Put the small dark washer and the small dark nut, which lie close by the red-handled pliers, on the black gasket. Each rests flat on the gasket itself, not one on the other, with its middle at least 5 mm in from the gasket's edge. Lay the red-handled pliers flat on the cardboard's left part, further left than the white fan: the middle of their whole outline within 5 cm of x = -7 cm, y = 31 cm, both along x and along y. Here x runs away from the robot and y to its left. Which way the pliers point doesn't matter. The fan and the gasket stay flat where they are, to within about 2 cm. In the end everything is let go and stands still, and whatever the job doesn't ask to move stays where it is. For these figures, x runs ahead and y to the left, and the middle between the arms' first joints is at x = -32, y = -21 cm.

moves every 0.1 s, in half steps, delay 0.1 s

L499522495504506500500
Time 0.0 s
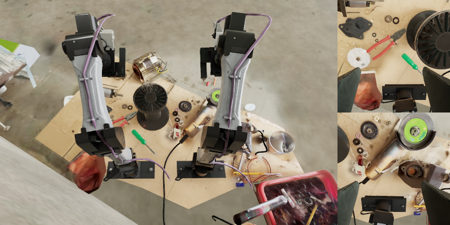C562 R542648368497588547600502502087 L445647368500588548600501499087

L499542490507512500500
L499582481517532498500
L498608476530550497500
L502636473534574497500
L509646480538594499500
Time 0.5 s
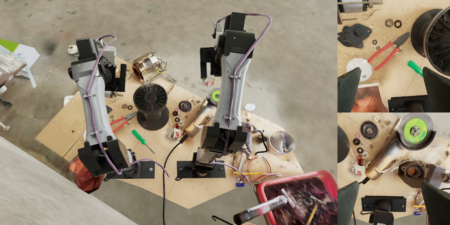C562 R542648368497588547600502502087 L443662366504584554600502491087

L510650494540608503500
L508648507544614507500
L501630519545606510500
L495618525545594510500
L493580528541570510500
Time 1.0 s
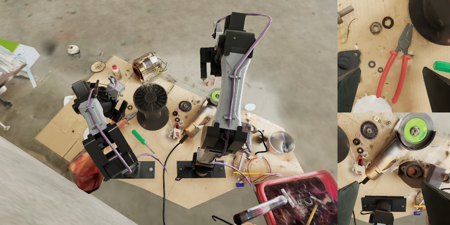C562 R542648368497588547600502502087 L439700361538574555577507437087

L494550526534550509500
L499514522527530504500
L502500517521518500500
L504492514514510499500
L503492511511504497500
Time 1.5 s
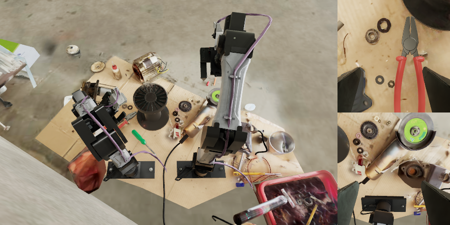C562 R542648368497588547600502502087 L437711363549570553559518421087

L504492509509502496500
L504492509507502495500
L504492509507502495500
L504492509507502495500
L504492509507502495500
L504492509507500495500
L504492509508500493500
L505492507508500493500
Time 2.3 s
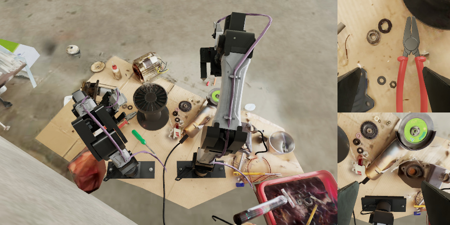C562 R542648368497588547600502502087 L437711363549569553557520420087

L505492507506502494500
L502492508506500494500
L502492508507500495500
L502492508507500495500
L502492508507500495500
L502492508506500494500
L502492508506500494500
L503492506506500494500
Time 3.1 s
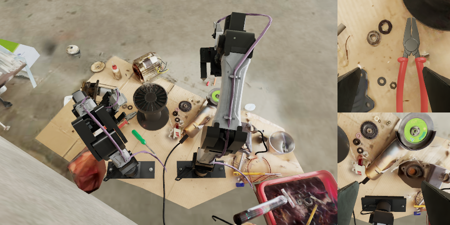C562 R542648368497588547600502502087 L437711364549569553557521421087

L501494505505500496500
L501494505505500496500
L501494505
L501494505
L501494505
L498502499503500495488
L495512493500500496488
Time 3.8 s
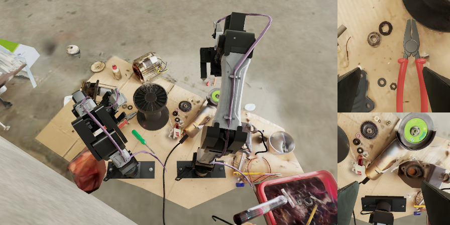C562 R542648368497588547600502502087 L437710364550568554557521421087

L500532484490500489493
L509550477481502484500
L514554476479502481500
L514546480482502483500
L512534484486500487500
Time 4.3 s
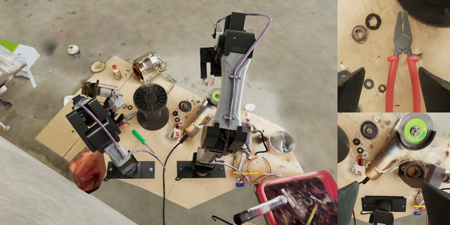C562 R542648368497588547600502502087 L438718361556568548559509420075

L512528488488500488500
L509522489490500489500
L509518489492500490500
L506508494496500495500
L505506496
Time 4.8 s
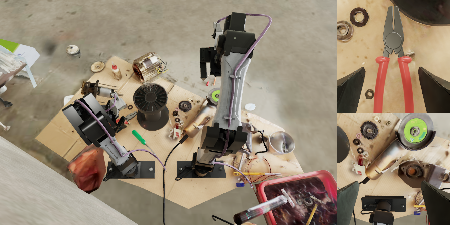C562 R542648368497588547600502502087 L439722359560567544559500419075

L505506496
L505506496
L505506496
L505506496
L505506496
L503506495
L502506497497502498460
L502504497497502498460
L500504496496500500460
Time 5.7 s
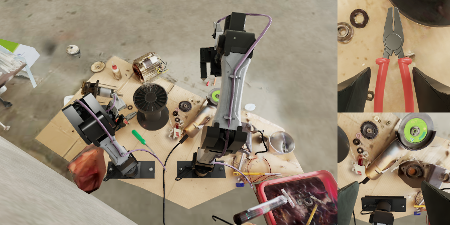C562 R542648368497588547600502502087 L440722359560566545559500419059

L499506497495500501460
L499506497495500501460
L498506496495500501460
L498506496
L498506496
L498506496
L498506496
L498506496
L499506497
L498506496
L498506496
L491484504502500508490
L484464512512500516490
L473420522526498527490
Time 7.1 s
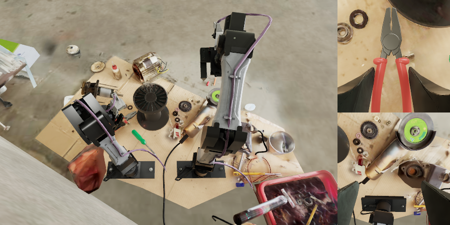C562 R542648368497588547600502502087 L440722359561566544559500419047

L466380531539498537490
L453374528532498525490
L440388520519498516490
L392422523512492512490
L356446525512488512490
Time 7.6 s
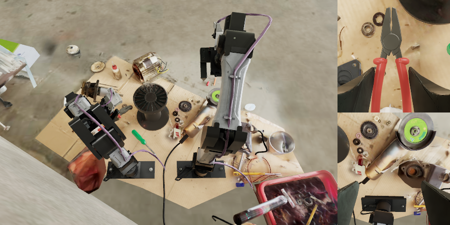C562 R542648368497588547600502502087 L433706359552569551560513421047

L334470519508482510490
L331478515508480510490
L330478514508478510490
L330476514509478508490
L331476512509478505490
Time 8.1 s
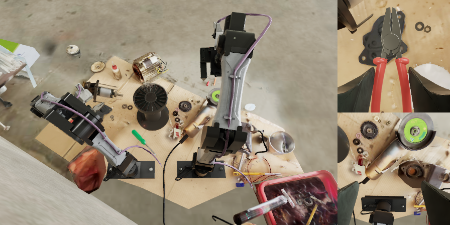C562 R542648368497588547600502502087 L405705360544570556571510431048

L331476512509478505490
L349486513509484505490
L366494512508490507490
L411526510506496501490
L444552509504500498490
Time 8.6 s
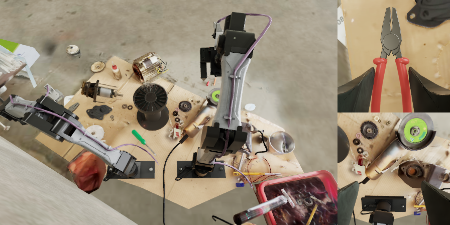C562 R542648368497588547600502502087 L372710361538570561581506442048

L479556504502500492490
L494546503502500492490
L493520505504500498490
L490508506504500500490
L492508507
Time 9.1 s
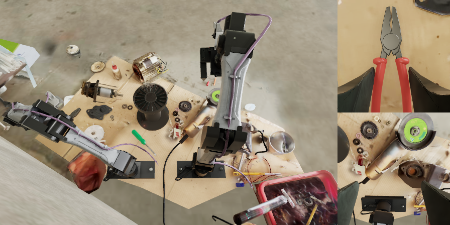C562 R542648368497588547600502502087 L370722360544568559581497442048

L493512505504500500490
L493512505
L494512503
L495512504
L495512504
L495512504
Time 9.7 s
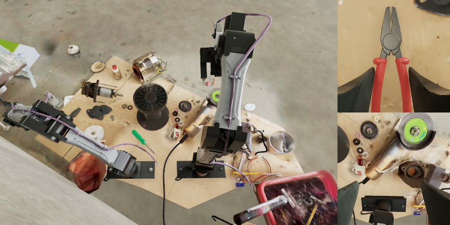C562 R542648368497588547600502502087 L370722360544567560582497442048

L495512504
L494512503
L494512503
L493502505502500501521
L490494506502502504521
L487492506503502506518
L484492507505502507500
L484490507504502509500
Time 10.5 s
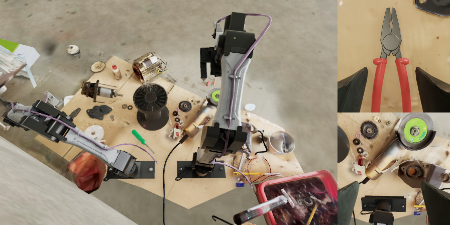C562 R542648368497588547600502502087 L370722360544567560582497442068

L484486507504500509500
L484478507504500509500
L483468506505500512500
L482426510508500521500
L481382512512500530500
L515370514509486528500
L550382513503470523500
L605422510494444506500
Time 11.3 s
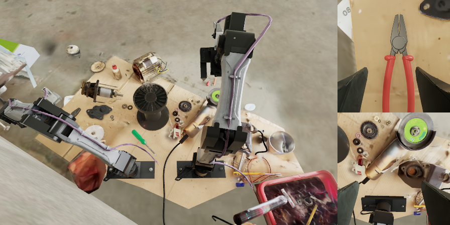C562 R542648368497588547600502502087 L368713361536569563582509444068

L641458513489424491500
L656478506486408476500
L651486500486398469500
L642498495487390467500
L636506494489386468500
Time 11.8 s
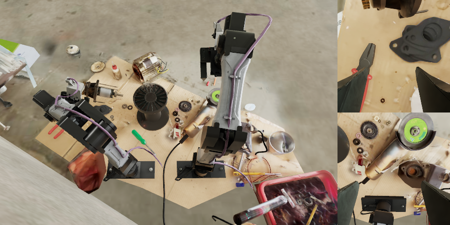C562 R542648368497588547600502502087 L397704366501571570597516483068

L617526490489392471500
L597542489490398473500
L562542485491416481500
L536530486493434489500
L504504493499454497500
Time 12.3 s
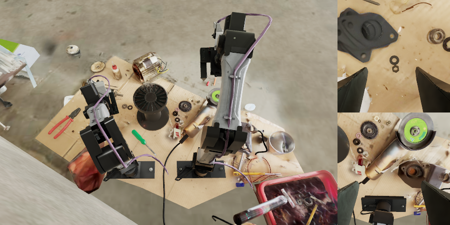C562 R542648368497588547600502502087 L424711366484580558596500526068

L491492499502470504500
L487488499504482505500
L490488501503490506500
L492488502503492506500
L492488502503494506500
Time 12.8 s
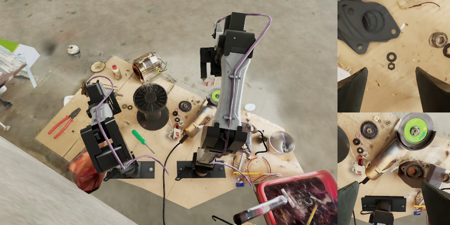C562 R542648368497588547600502502087 L425713365477582552590498543068

L494488503503494506500
L494488503503496506500
L494488503503496506500
L494488503503496506500
L494488503503496506500
L494488503503496506500
L494488503503496506500
L494488503503496506500
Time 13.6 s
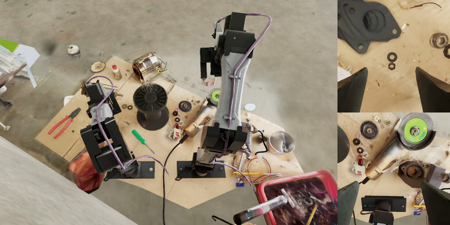C562 R542648368497588547600502502087 L425713365476582552590498544068

L494488503504498505500
L495490504504498505500
L496494502
L499496502
hold
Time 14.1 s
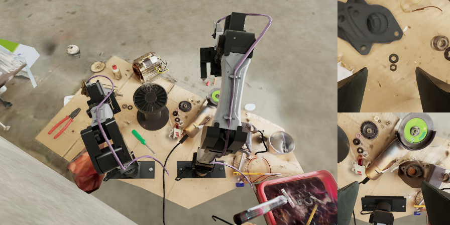C562 R542648368497588547600502502087 L424712366474581553589500545068

hold
hold
hold
hold
hold
hold
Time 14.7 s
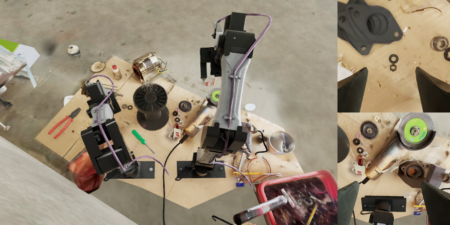C562 R542648368497588547600502502087 L424712366473580553589500545068

hold
L499508502497502498464
L500516504495504497464
L503532502489506496480
L504544500483510493500
L506546497482510492500
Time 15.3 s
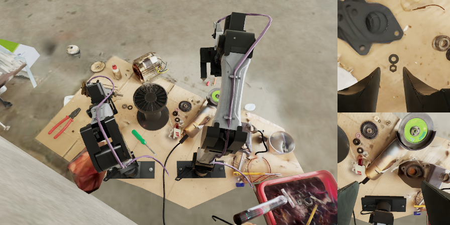C562 R542648368497588547600502502087 L424715365474583550589500545031

L505538499485508494500
L504530500488508493500
L504526500490506494500
L502520504491506495500
L501514505496506495500
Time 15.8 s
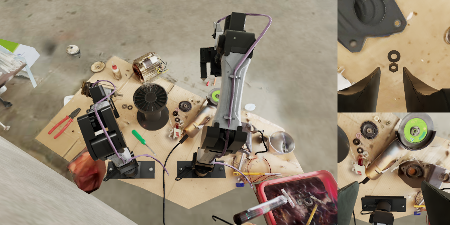C562 R542648368497588547600502502087 L426723362479589541590501544031

L500506507498506496500
L500508507498506496500
L500508507498504496500
L500506507498504496500
L500508507498504496500
L500508507498504496500
L500506507498504496500
L500506507498504496500
L498494515501504498500
L496482523506504501500
L495480525506504501500
L496478527506504501500
L496488523504504500500
L497500517499504497500
L497506512
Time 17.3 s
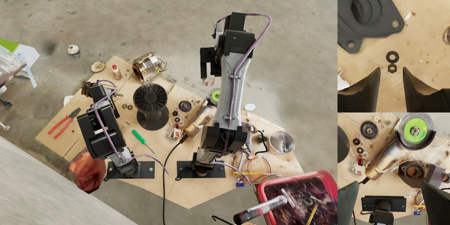C562 R542648368497588547600502502087 L426723363479589541590501543031

L497508512498504496500
L497506512
L498506511
L499506509
L499506509
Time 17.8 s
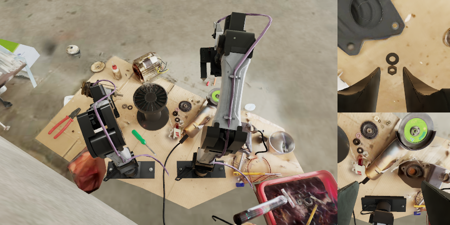C562 R542648368497588547600502502087 L426723363479589541590501543031

L499506509
L499506509
L499506509
L499506509
L500506504498504496468
L500506500498504496468
L498506499497502498486
L498506499497502498489
L498506499497502498489
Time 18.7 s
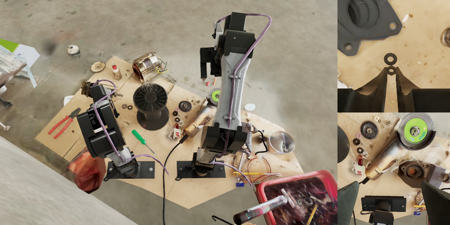C562 R542648368497588547600502502087 L426723364480589542591500542012

L498506499497502498489
L498506499
L497504501
L498506499
L498506499
L498504499
L498506499
L498506499
L498506499
L498506499
L498506499
L498506499
L495484509503502502490
L493462517512502507490
L483428525522508513490
L473396535534512517490
L452406539526534520490
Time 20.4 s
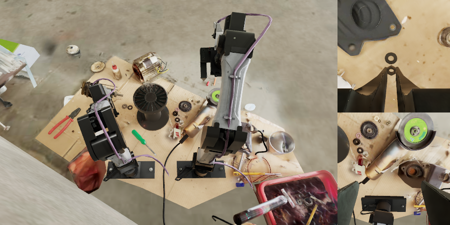C562 R542648368497588547600502502087 L426719365479586546591501540012

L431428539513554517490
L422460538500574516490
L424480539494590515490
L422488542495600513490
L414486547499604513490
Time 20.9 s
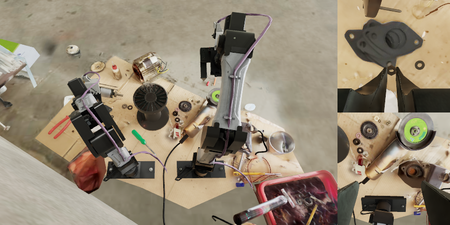C562 R542648368497588547600502502087 L411712368491586550599506509012

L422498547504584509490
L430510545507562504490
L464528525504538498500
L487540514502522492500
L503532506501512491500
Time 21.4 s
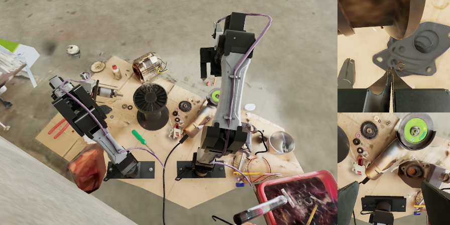C562 R542648368497588547600502502087 L399718372511589543595503469000

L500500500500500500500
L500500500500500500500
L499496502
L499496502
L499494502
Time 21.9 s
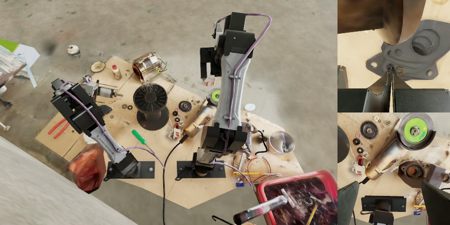C562 R542648368497588547600502502087 L399722371514590541594500466000

L498482503505492503500
L499456506515478506500
L500430507523464509500
L504420505524462507500
L503442502515472502500
L508474498506482497500
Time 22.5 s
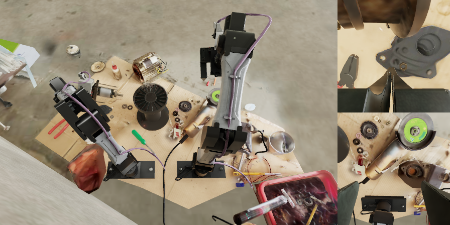C562 R542648368497588547600502502087 L398715373504587550597509478000

L509494496502490497500
L508494498501494498500
L506490501
L505490503
L505490503
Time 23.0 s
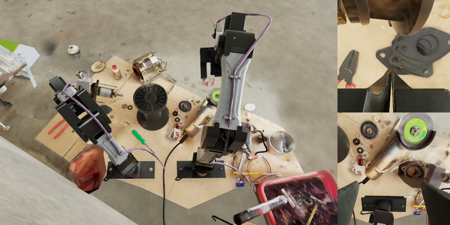C562 R542648368497588547600502502087 L398713372501586551598508485000

L505488503
L505488503
L505488503
L505488503
L505490503
L505490503
L505490503
L504492500
L504492500
